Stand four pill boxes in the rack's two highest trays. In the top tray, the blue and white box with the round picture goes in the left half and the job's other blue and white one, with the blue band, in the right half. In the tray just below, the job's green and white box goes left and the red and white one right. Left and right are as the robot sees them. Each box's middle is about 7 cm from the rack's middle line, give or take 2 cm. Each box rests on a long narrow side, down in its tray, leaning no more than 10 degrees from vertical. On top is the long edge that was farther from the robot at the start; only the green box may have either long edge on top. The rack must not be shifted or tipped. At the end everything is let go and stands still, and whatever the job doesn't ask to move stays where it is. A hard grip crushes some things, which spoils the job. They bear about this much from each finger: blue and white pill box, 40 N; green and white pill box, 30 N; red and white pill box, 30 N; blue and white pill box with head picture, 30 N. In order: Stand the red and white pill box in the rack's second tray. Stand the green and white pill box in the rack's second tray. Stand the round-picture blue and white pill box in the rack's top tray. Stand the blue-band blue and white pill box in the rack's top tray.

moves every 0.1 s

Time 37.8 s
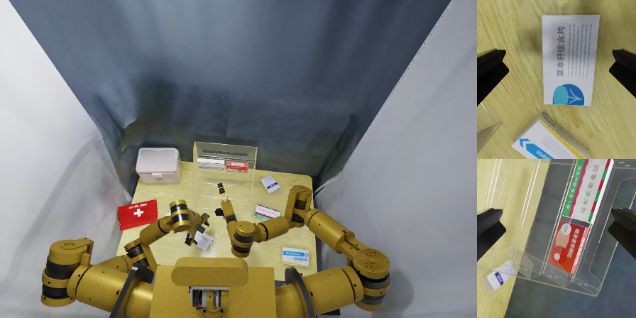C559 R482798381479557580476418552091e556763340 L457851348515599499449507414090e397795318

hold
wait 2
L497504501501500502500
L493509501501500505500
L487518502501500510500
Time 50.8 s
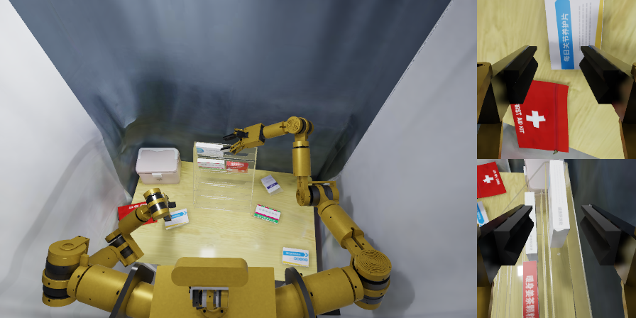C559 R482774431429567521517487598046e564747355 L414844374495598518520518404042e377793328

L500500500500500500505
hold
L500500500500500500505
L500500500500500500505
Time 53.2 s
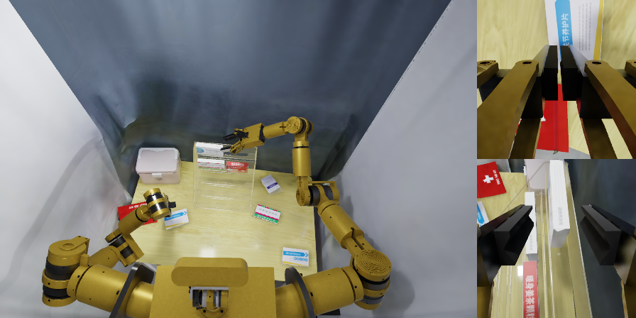C559 R482774431429567521517487598046e564747355 L414844374495598518520518404002e377793328

L500500500500500500505
hold
L500500500500500500505
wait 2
L505503500498499500540
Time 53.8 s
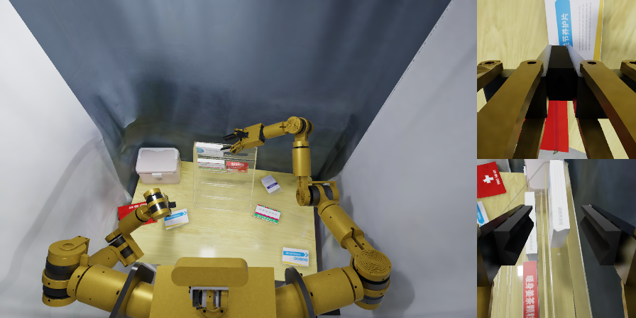C559 R482774431429567521517487598046e564747355 L414845374495598517521518404005e377793328

L510505499496498499540
L521510498493497498540
L528515498490496498540
L523512499492496498540
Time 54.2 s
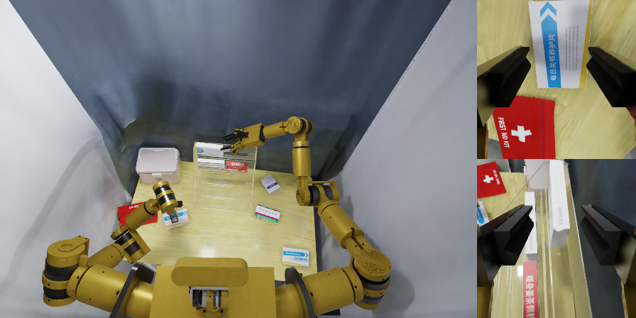C559 R482774431429567521517487598046e564747355 L422850374497600506526507404063e383791330

L516508500496497498535
L508504499498499499519
L502501499499500500507
hold
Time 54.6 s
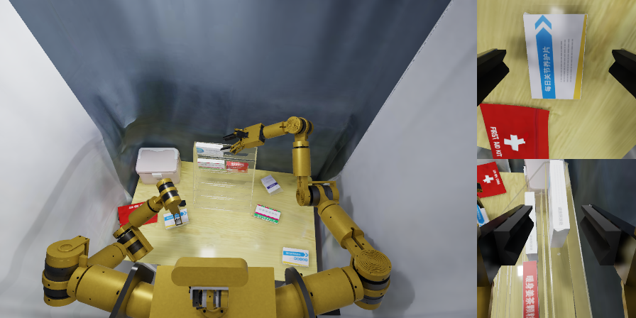C559 R482774431429567521517487598046e564747355 L425851373498600503527504404090e385790331

hold
hold
L495504499
L490508499499500501500
L480517497497500502500
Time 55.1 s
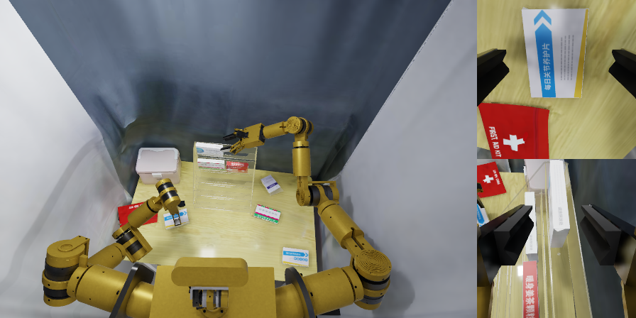C559 R482774431429567521517487598046e564747355 L423853373497600502527503404090e383791330

L472524495496499503500
L473527495497499503500
L479528496
L487527496
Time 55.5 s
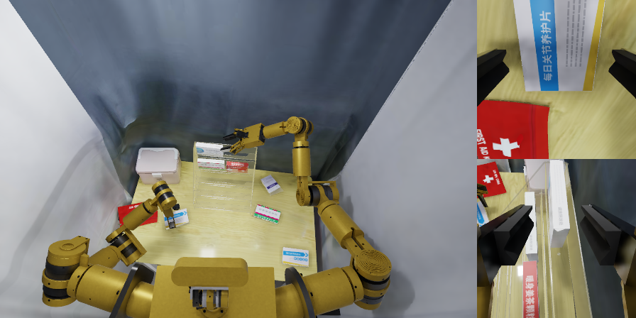C559 R482774431429567521517487598046e564747355 L415864372495600499528501404090e377793327

L491525496
L495518497499500501494
L496511498499500501494
L499505500499500500488
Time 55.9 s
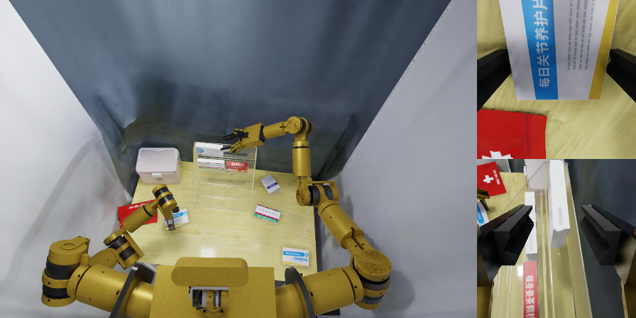C559 R482774431429567521517487598046e564747355 L413870371494600498528500404083e375795325

L499502500500500500488
L499500500500500500488
L500500500500500500488
L500500500500500500488
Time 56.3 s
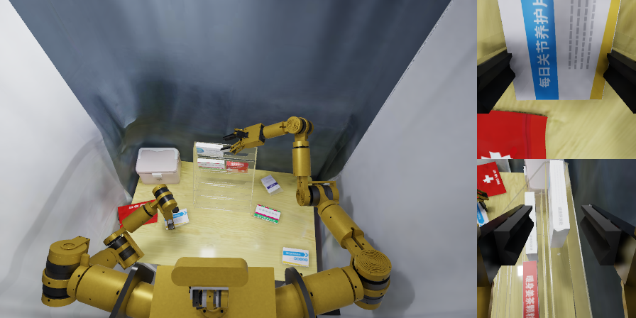C559 R482774431429567521517487598046e564747355 L413871371494600498528500404072e375795325

L500500500500500500488
L500500500500500500494
R504500497499503497500 L500494500500500500494
R509500495498507494500 L500488500500500500494
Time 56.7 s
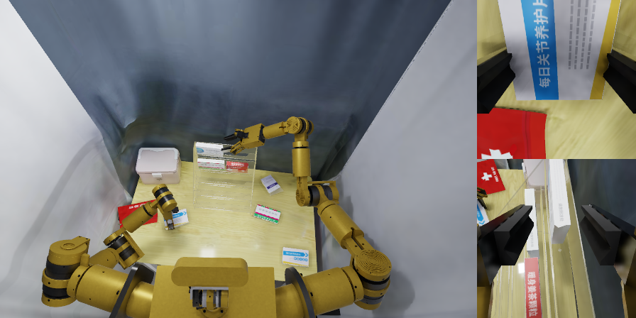C559 R484775430432569523520488597046e564746355 L412869371494600498527500404072e375795326

R518497482490513490500 L500474501502500500504
R527495470482517487500 L499462502504501500500
R522490459474511494500 L503454506509504500500
R515491449467506503500 L505450508514505500500
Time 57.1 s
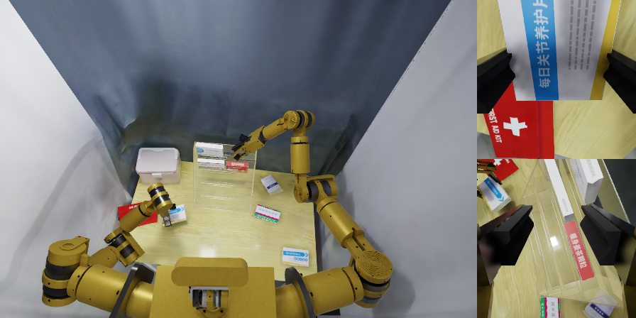C559 R492774414443582508537517591046e561739356 L412853372493599508525509404072e376793327

R507496449467499512500 L518449511517508500500
R501501453470494519500 L529450514519511500500
R501506467479495516500 L540453517519511499500e527494503
R500507480488496511500 L545457518518511499500e530492504
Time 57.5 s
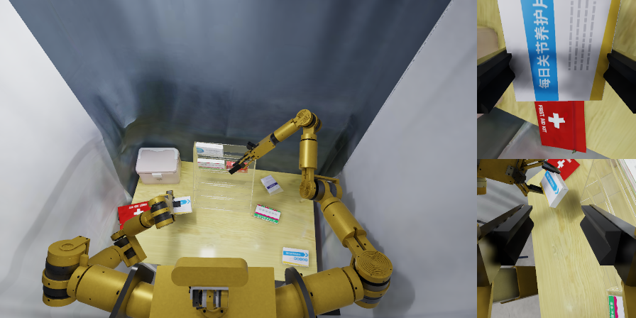C559 R493774397428565476524556580046e567740358 L424833379496594535512535407072e384791329

R499505491495498506500 L549459517517511500500
R501503498 L549459517517511500500
L549459516517510500500
L549459515517510500500
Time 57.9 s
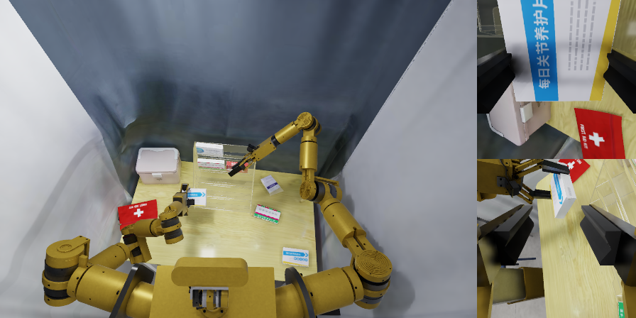C559 R492775395426562474521559578046e568742358 L444816386503582557498557418072e394786332

L549458514518510500500
L548457514518509500500
L546459512516509500500
L544461511516508500500
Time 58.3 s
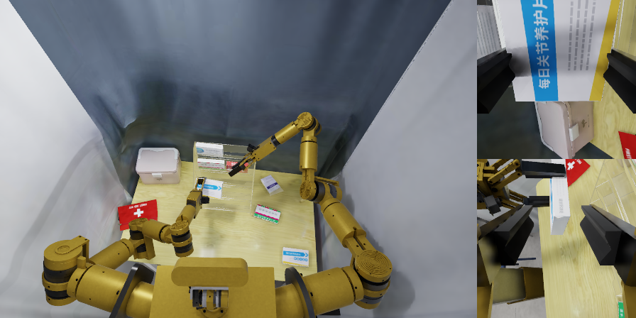C559 R492775395426562474521559578046e568742358 L463799391512566574489575435072e402780335

L531472507512505500500
L519482504507503500500
L509491502503502500500
L503497501
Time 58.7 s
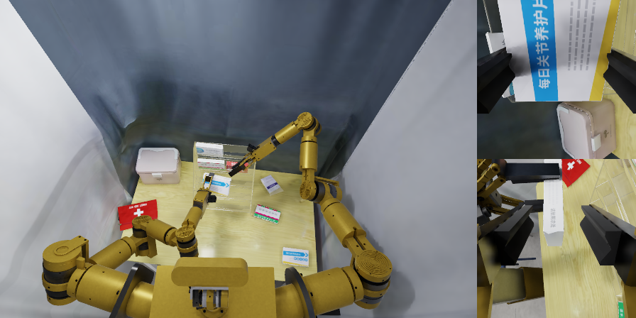C559 R492775395426562474521559578046e568742358 L470793393515559580486581443072e406777336

hold
hold
hold
R495502498
R491503497
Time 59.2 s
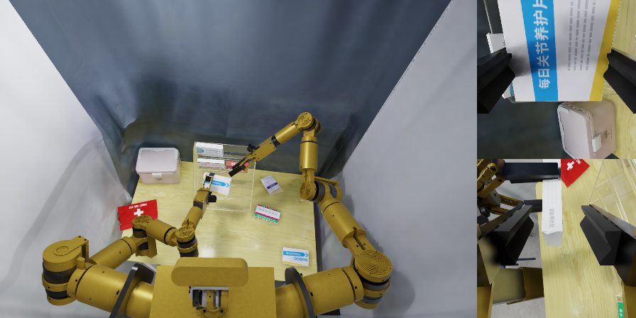C559 R492776395426562474521559578046e567742358 L470793393515559580486581443072e406777336

R483508495500499500494
R476511493500499500494
R476513491500499500488
R479514491500499501493
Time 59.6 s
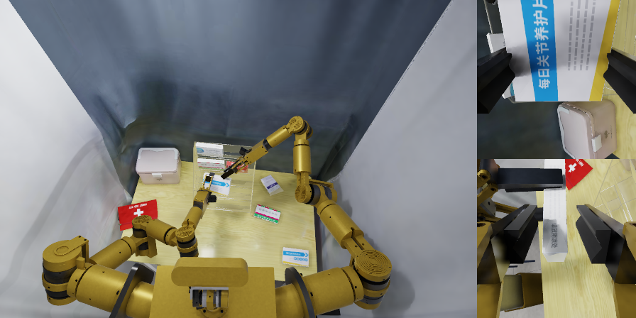C559 R484779393426561474520558579038e563744356 L470793393515559580486581443072e406777336

R486511493500500500488
R491507495500500500488
R496503497500500500488
R499501499499500500488
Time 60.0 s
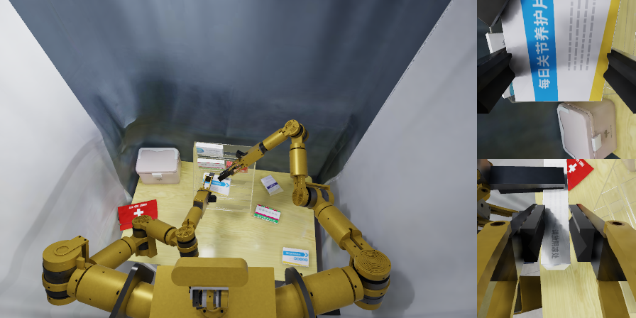C559 R480782392425561474520558579022e561747354 L470793393515559580486581443072e406777336

R499501500500500500488
R499500500500500500494
R500500499500500500494
R500500499500500500494
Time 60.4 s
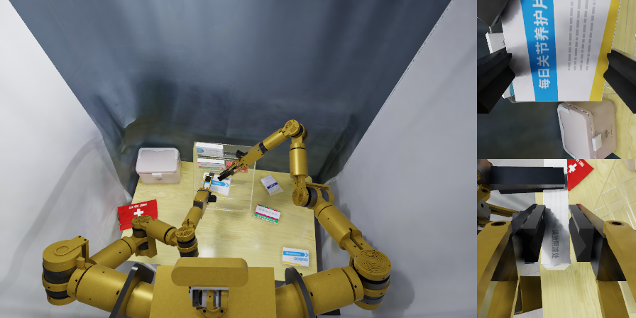C559 R480782392425561474520558579022e561747354 L470793393515559580485581443072e406777336

R499501500500500500504
hold
hold
hold
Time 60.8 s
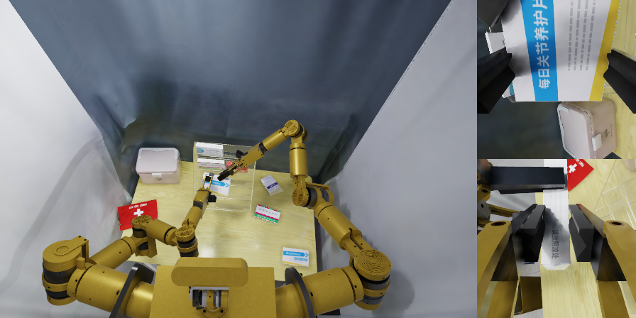C559 R480783392425561474520558579022e561747354 L470793393515559580485581443072e406777336

L500499499500500500519
L500499499500500500519
L498497497500500500515
L495496494
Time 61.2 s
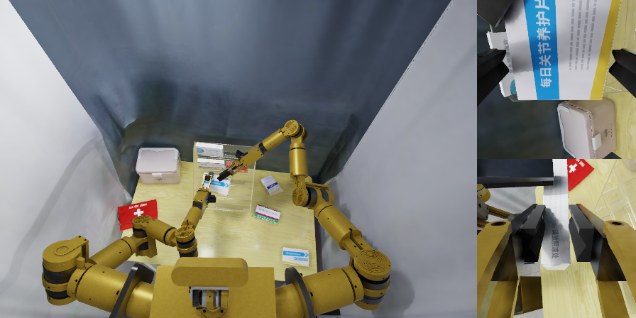C559 R480783392425561474520558579022e561746354 L469792392515559580486581443090e406777336

L491491490
L487488486e502496503
R502496506501500498500 L490490488e502496503
R504493512502500496500 L494493493
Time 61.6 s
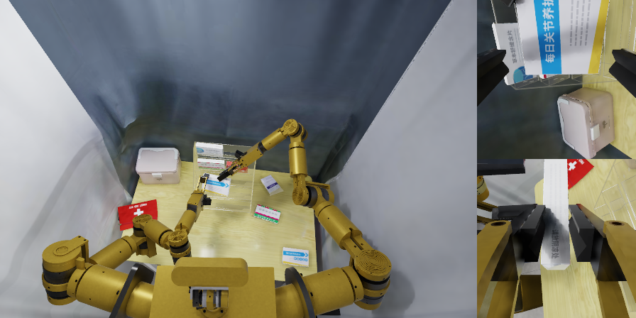C559 R480782392427563474521558579022e561743355 L465788388515559580486581443090e407776337

R509482527508499493500 L497497497
R513474539514499491500
R519461547521495495500
R523456549526491498500
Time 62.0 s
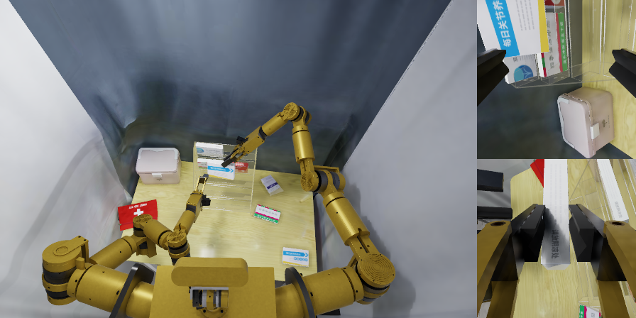C559 R486772408434574486520535592022e566723359 L465788387515559580486581443090e407776337

R530458551528491499500
R533462550528491500500
R536480543521495500500
R538494536515499500500e513519506
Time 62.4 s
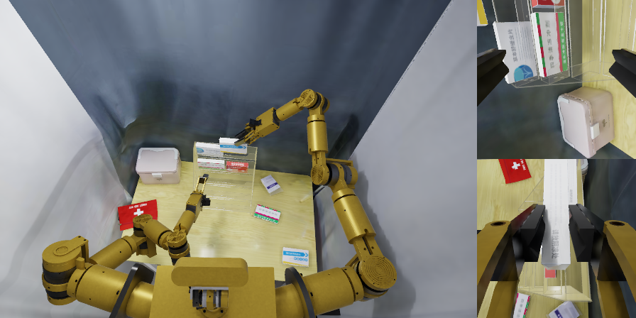C559 R499760427435576506509500600022e573716361 L465787387515559580486581443090e407776337

R526508523508501500500e508521504
R512515512
R505514505
R502508502
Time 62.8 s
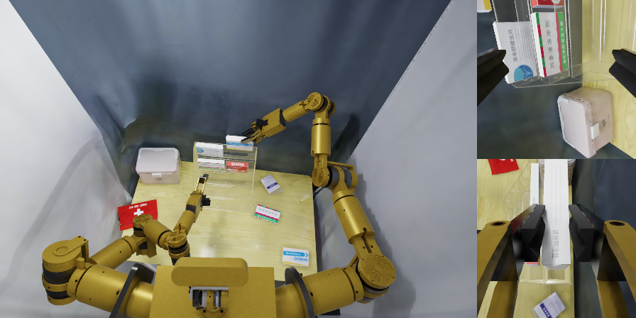C559 R505765432435576510510496599022e575722362 L465787387515559580486581443090e407776337

R500504501
R500501500
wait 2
R500502501
R500504501
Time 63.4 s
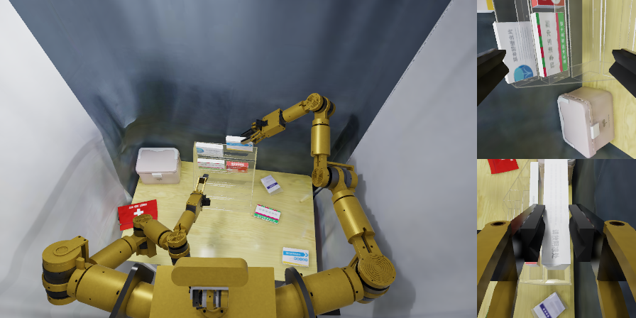C559 R505766432435576510510496599022e575723362 L465787387515559580486581443090e407776337

R500509500501499500500
R500515500
R500521500
R500524499
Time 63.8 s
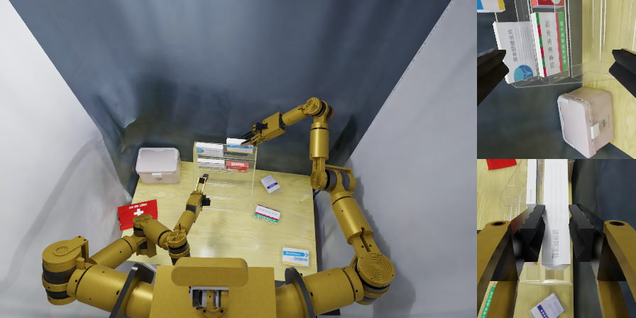C559 R505772432435576510510495599022e575728362 L465787387515559580486581443090e407776337

R500523499
R500522499
R500517500
R500514500
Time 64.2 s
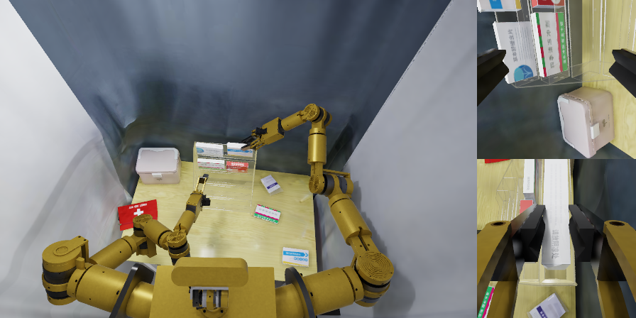C559 R505780432435576510510495599022e575735361 L465787387515559580486581443090e407776337

R500509499
R500506499
R500503500500500501514
R500502500500500501508
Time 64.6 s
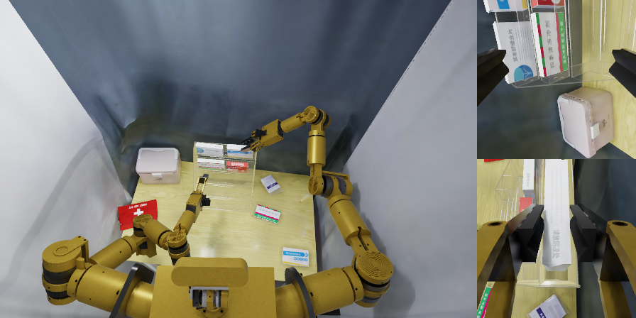C559 R505782432435575510510495599028e574737361 L465787387515559580486581443090e407776337

R501501500500500500505
hold
hold
hold
R501495500
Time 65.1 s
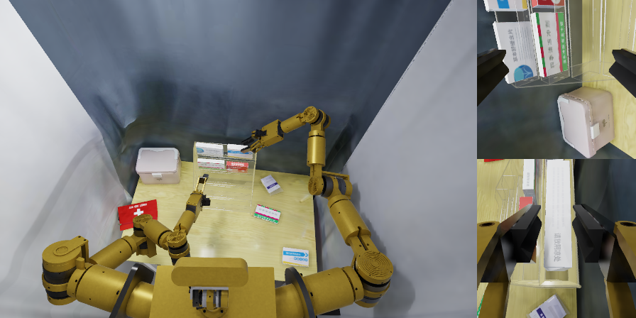C559 R505782432435575510509495599031e574737361 L465787387515559580486581443090e407776337

R503491499
R506479496
R507470494
R506465490500500500519
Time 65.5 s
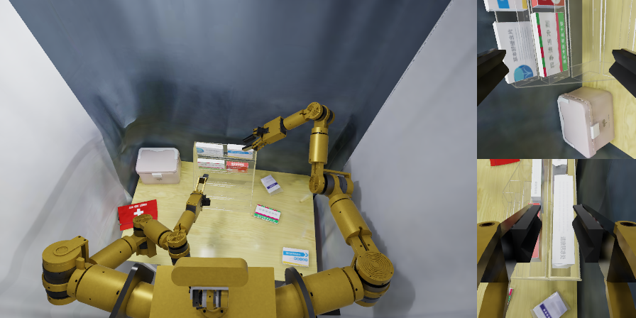C559 R507773429435575509509496600033e575734361 L465787387515559580486581443090e407776337

R504463486500500500519
R501472489501500500513
R499482493
R500492496
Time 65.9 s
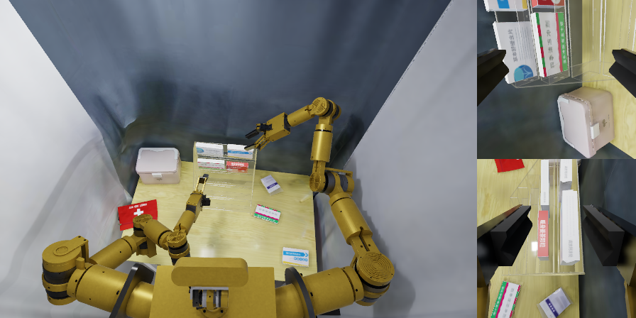C559 R508763425435575510509495599049e574731362 L465787387515559580486581443090e407776337

R500497499
hold
hold
hold
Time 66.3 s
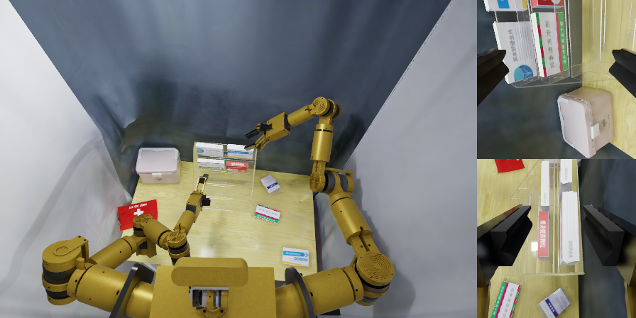C559 R508763425435575510509495599049e574731362 L465787387515559580486581443090e407776337

hold
hold
hold
hold
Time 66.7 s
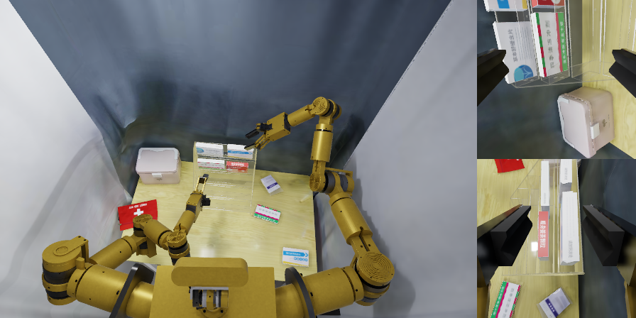C559 R508763425435575510509495599049e574731362 L465787387515559580486581443090e407776337

hold
hold
hold
hold
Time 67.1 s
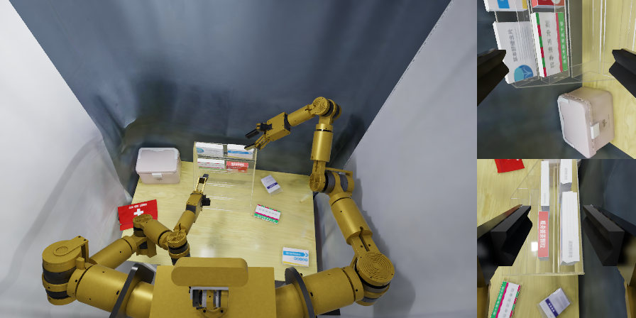C559 R508763425435575510509495599049e574731362 L465787387515559580486581443090e407776337

done
